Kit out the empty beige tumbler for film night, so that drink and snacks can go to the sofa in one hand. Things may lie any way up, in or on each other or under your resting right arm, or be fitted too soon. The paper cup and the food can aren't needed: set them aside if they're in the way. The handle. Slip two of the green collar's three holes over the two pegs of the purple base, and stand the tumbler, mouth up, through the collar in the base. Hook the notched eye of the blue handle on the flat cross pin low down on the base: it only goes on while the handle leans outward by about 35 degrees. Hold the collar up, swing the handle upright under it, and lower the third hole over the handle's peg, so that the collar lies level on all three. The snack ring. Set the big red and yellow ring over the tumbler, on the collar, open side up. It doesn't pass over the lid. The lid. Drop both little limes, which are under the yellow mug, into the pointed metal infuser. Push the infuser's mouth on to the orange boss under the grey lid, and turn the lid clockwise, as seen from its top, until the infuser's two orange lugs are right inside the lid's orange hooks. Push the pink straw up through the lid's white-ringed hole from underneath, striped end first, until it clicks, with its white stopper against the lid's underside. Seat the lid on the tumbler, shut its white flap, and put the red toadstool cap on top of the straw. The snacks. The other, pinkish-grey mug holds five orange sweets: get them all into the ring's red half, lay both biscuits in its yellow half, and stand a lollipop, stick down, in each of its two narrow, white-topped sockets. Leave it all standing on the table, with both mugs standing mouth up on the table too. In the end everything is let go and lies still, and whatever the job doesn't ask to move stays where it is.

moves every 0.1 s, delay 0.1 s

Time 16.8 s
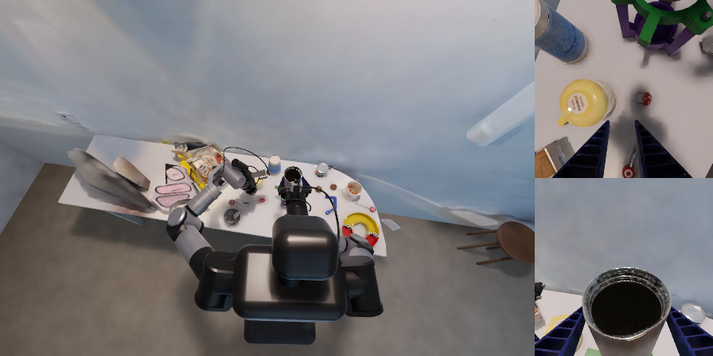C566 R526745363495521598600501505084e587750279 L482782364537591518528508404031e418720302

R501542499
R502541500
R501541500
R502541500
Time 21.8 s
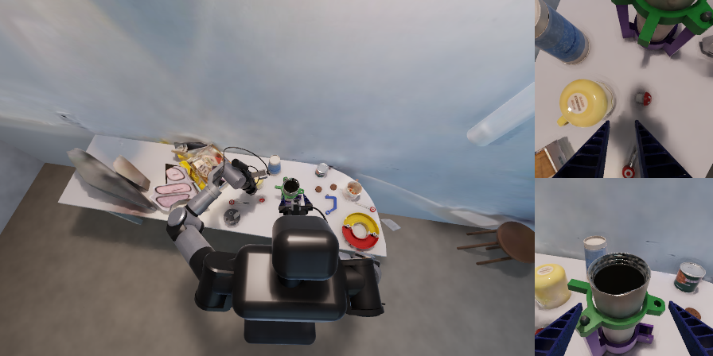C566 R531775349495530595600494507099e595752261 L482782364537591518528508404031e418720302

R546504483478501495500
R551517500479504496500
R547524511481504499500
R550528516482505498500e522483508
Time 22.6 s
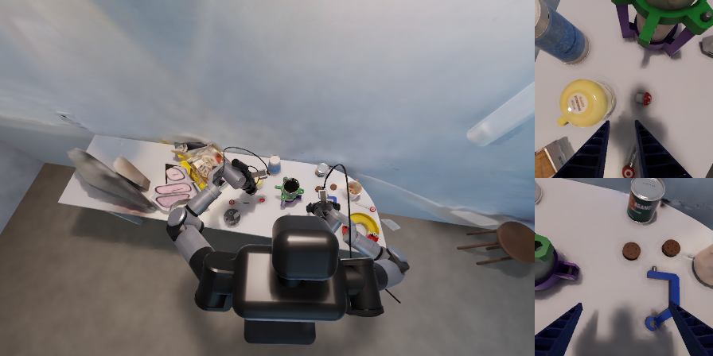C566 R569794347505580560599491504099e614738267 L482782364537591518528508404031e418720302

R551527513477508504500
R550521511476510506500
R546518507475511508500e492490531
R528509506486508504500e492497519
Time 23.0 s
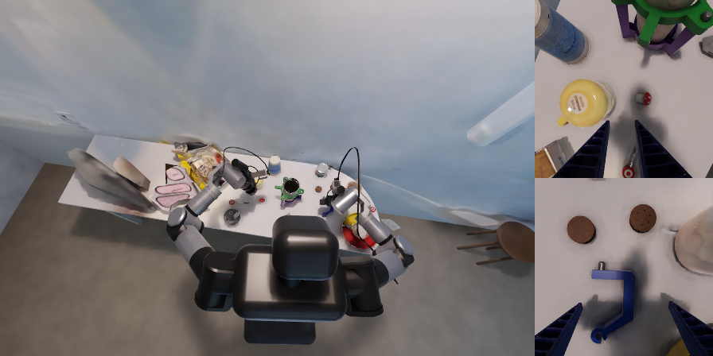C566 R588805349503596528600498496099e617731276 L482782364537591518528508404031e418720302

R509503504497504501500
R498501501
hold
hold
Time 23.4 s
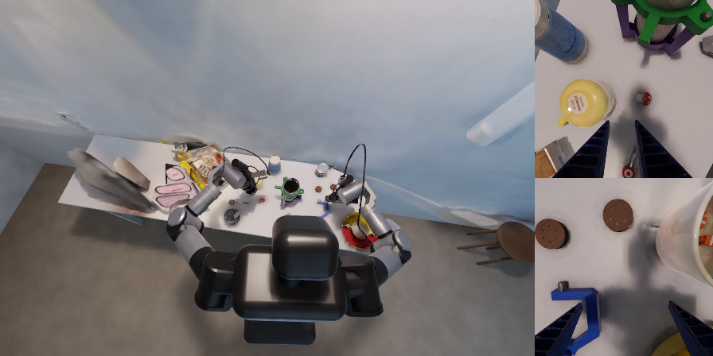C566 R593807351502598521600500491099e615730280 L482782364537591518528508404031e418720302

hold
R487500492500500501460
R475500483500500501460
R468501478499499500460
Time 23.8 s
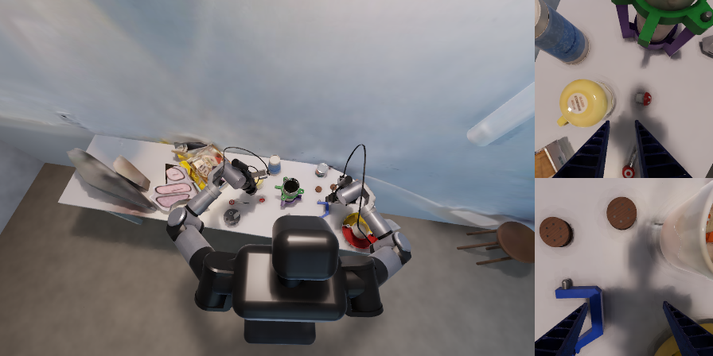C566 R590806349502598521600500491077e615731279 L482782364537591518528508404031e418720302

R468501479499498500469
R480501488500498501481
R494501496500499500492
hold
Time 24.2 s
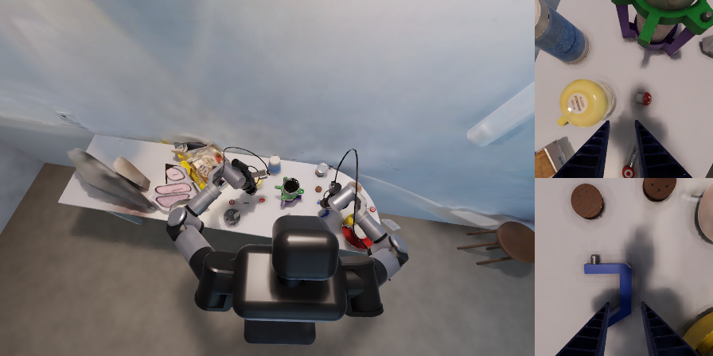C566 R580807342501598521600501493037e613734278 L482782364537591518528508404031e418720302

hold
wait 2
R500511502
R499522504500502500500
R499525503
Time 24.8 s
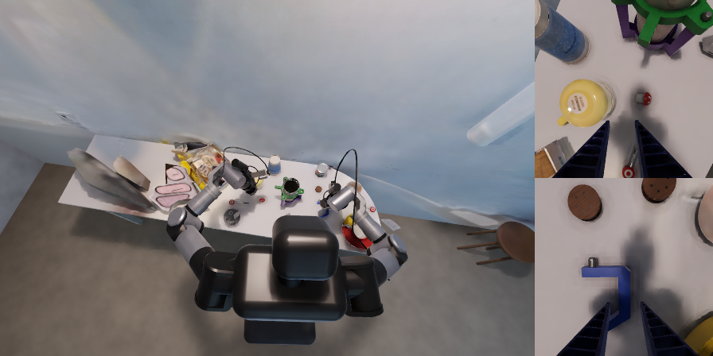C566 R580810343501598521600500492036e613735278 L482782364537591518528508404031e418720302

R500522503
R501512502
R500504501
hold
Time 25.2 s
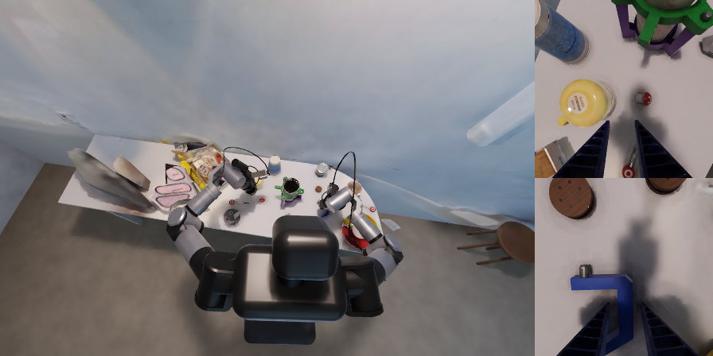C566 R580817344502598520600500491036e610737278 L482782364537591518528508404031e418720302

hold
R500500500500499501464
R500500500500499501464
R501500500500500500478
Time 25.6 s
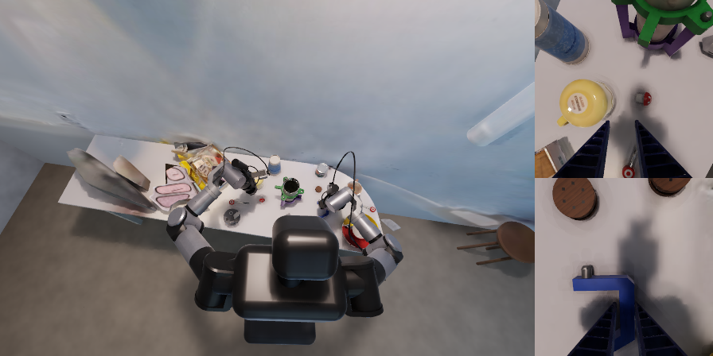C566 R580817344501598521600501492022e610737278 L482782364537591518528508404031e418720302

R501500500500501500485
R501500500500501500485
R501500499500500500485
hold
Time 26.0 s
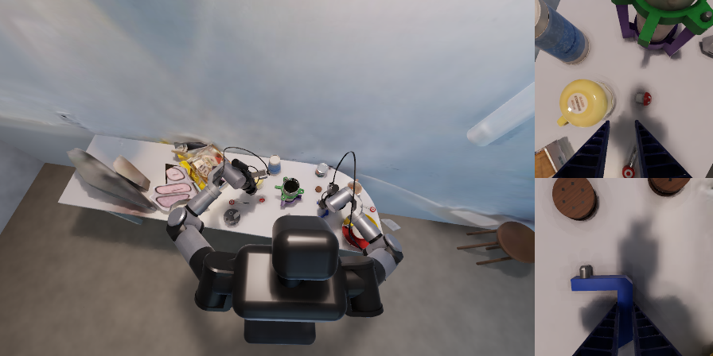C566 R580817344501598521600501491016e610737277 L482782364537591518528508404031e418720302

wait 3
R501488485500505500490
R501476471500510500490
R500486459500513500490
R499502454501514500490
R499514467499508500490
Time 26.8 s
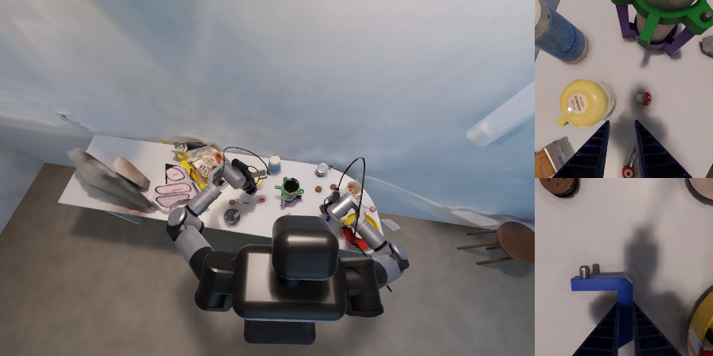C566 R581811332504598521597501475016e614737270 L482782364537591518528508404031e418720302

R499517487
R500511499
R500505498
hold
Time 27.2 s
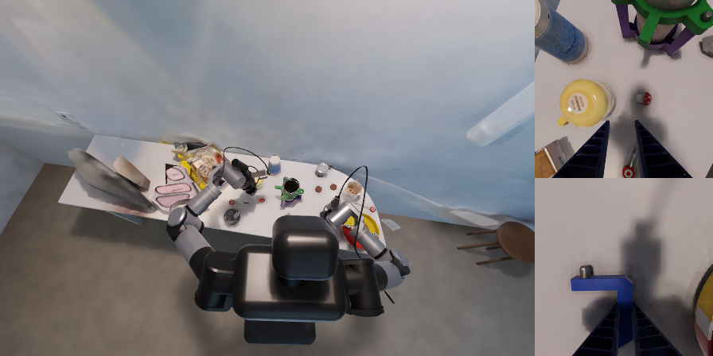C566 R581816326505598519596500471016e614738264 L482782364537591518528508404031e418720302

hold
R499500500501501500515
R499500500501501500515
R498500500500500500512
hold
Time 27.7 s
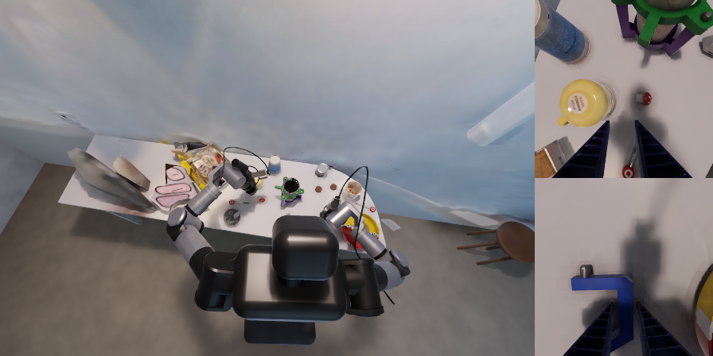C566 R581816326506598520596500471028e614739264 L482782364537591518528508404031e418720302

hold
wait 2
R500499499491500503500
R500498498483500505500
R503496503481501505500
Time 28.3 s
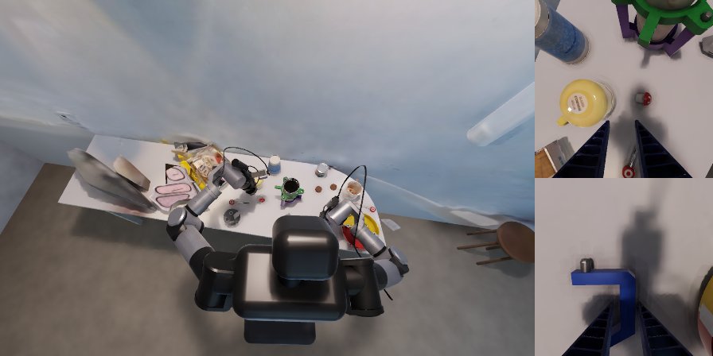C566 R580816325503599511596500472029e613738268 L482782364537591518528508404031e418720302

R501498501480501506500
R501499502480501506500
R501500501480501505500e483487542
R501501500479501505500e478484544
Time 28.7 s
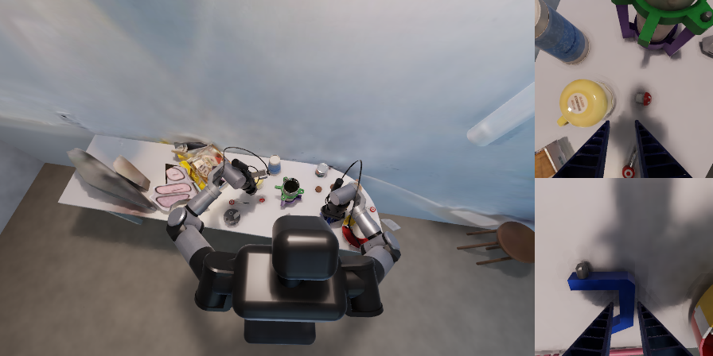C566 R580816325494598482596501472029e607736283 L482782364537591518528508404031e418720302

R503502500479501505500
R502501500488501503500
R502500500497502500500
hold
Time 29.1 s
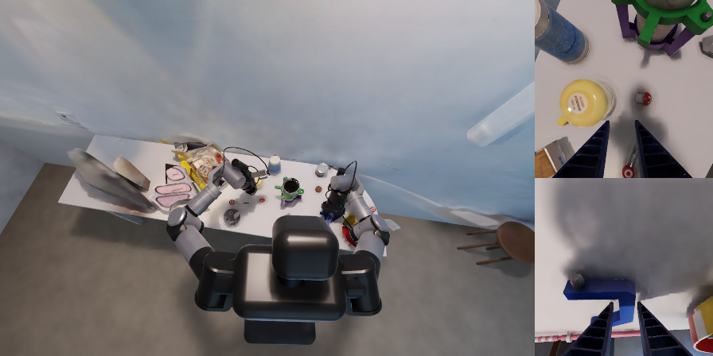C566 R580816325488591461596500471029e598731297 L482782364537591518528508404031e418720302

hold
hold
hold
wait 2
R500500500500500500471 L517496500498508505500
